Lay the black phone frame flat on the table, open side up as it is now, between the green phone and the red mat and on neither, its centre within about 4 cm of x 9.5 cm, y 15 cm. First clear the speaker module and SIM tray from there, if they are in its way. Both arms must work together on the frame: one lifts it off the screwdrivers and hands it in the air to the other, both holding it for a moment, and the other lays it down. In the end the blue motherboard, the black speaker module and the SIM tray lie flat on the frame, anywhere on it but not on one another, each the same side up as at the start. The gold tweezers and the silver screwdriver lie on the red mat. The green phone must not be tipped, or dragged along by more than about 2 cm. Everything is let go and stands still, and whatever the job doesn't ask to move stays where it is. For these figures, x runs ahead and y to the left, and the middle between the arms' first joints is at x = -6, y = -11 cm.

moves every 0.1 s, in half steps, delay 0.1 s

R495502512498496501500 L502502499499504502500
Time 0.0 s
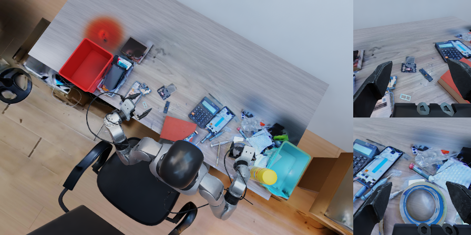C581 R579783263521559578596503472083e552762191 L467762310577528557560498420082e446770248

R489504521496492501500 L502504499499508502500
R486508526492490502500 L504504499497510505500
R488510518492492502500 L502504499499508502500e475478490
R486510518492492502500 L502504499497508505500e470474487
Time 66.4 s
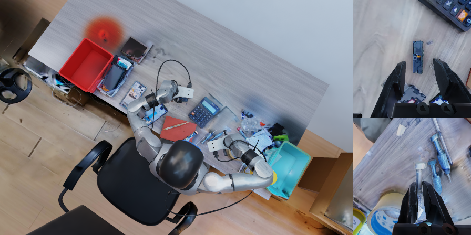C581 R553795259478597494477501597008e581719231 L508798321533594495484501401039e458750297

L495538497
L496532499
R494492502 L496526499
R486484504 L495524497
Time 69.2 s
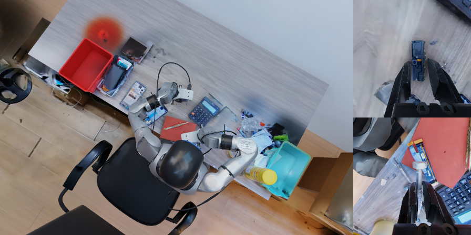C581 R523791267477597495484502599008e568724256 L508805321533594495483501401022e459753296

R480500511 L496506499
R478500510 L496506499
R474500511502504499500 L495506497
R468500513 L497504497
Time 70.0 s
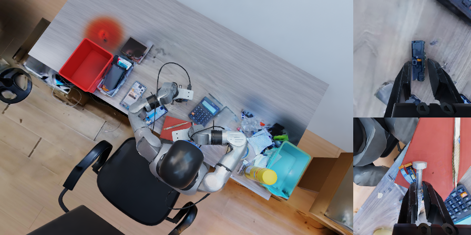C581 R513791269477597496487501599008e560728262 L508805321533594495483501401022e459753296

R478500512e478498512 L497502497
R474502511500504500500 L496500499
R468504511 L495498497
R471502514 L495496497
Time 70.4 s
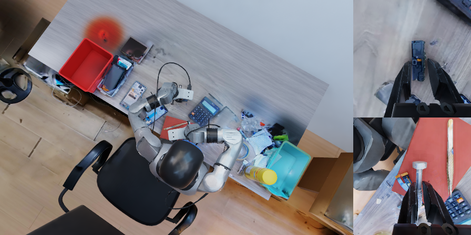C581 R508791270477597496488502599008e555729265 L508805321533594495483501401022e459753296

R473502513 L498494499
R474500513502504501500 L498494501
R480500511 L498494501
R482502511 L500490500
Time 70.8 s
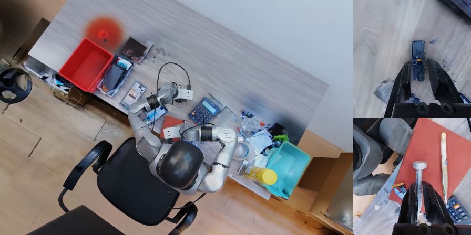C581 R504792272477597497490501599008e550730267 L507804321532594495484501401022e459753296

R482504509 L500486500
R482504509502502499500 L502482501
R482504509 L505480503
R484502508 L507480504
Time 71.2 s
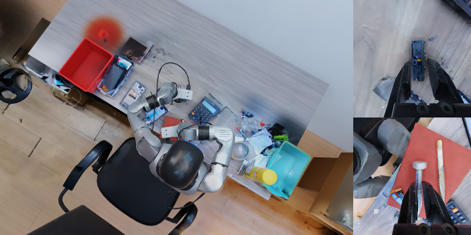C581 R501793273477597496490502600008e548731267 L506804321531595495484500401022e458753296

R486502510502504501500 L507482502
R488502509 L507482504
R486502508e488494503 L507480504
R485502506e486494504 L507480504
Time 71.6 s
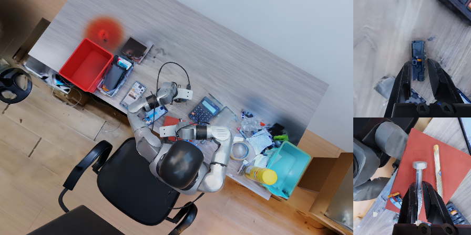C581 R499793274478597497492501600008e546732268 L506803321531595495484500401022e458752297

R486502504 L507482504
R490506501 L507482504
R490508503 L507480504
R491510504 L507480504
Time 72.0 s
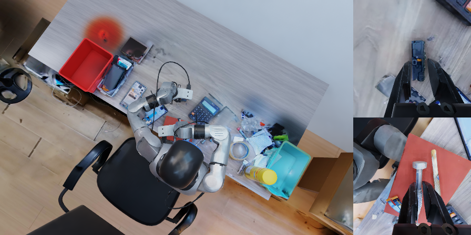C581 R498794274477597497492501600008e544731268 L506802321531595495484500401022e458752297

R493510504 L509480504
R493510504 L509480504
R491510504 L507480504
R493510506 L507482504
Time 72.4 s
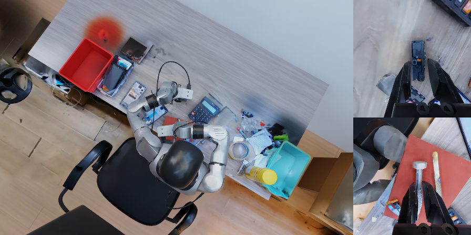C581 R497795274477597496492502600008e543732268 L506801321531595495484500401022e458751297

R495506505 L508484506
R497502505 L508486506
R497502503 L508486506
R497502503 L507488504
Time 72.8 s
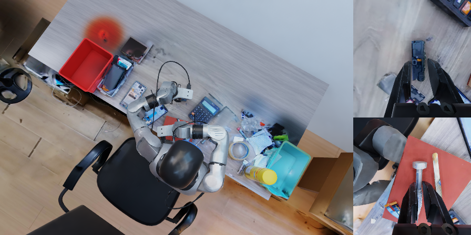C581 R496796274477597497492502600008e543732268 L506800321531595495484500401022e458751297

R497502503 L505490503
R497500503 L504494501
L502496501
hold
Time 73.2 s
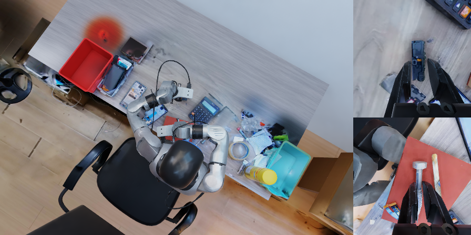C581 R496796274477597497492501600008e542733268 L507799321532595496484501401022e458750297

hold
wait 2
R498500501500502500513 L491500496500508500490
R498500501500502500513 L483500492500516500490
R500500500500500500509 L476502486500522500490
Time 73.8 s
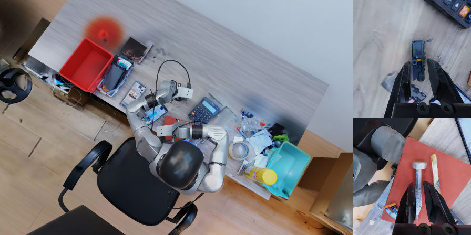C581 R496796275477597498493500600016e542733268 L506798321532594495482501402022e457750297

L475502482500526500490
L472502481500528500490
L479502485500524500490
R502492499 L479502485498524499490
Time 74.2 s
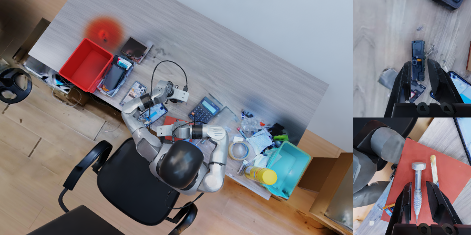C581 R496796275477597498493500600021e542733268 L501798319531595491468501405022e452748296

R502486499 L477502483498524499490
R502480499 L469504483498526501490
R499482498 L477502485500522500490
R508480498 L478502487500520500490
